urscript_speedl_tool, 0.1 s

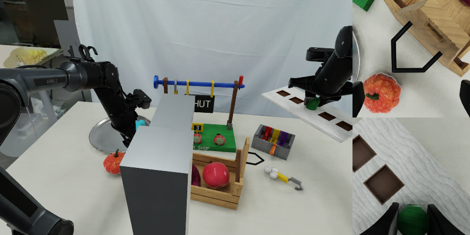R 382 302 532, 15 86 48, 96 0 -29, 26. L -127 411 495, 20 97 12, 50 1 -87, 99. Camera 566, 0 56 83, 100 0 0

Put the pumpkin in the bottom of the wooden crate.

speedl(in_tool([0.000, 0.000, 0.000, 0.00, 0.00, 0.00]), a=5) # right
rq_move(222) # right
speedl(in_tool([-0.083, -0.081, 0.045, 0.20, 0.02, -1.08]), a=5) # left
rq_move(0) # left
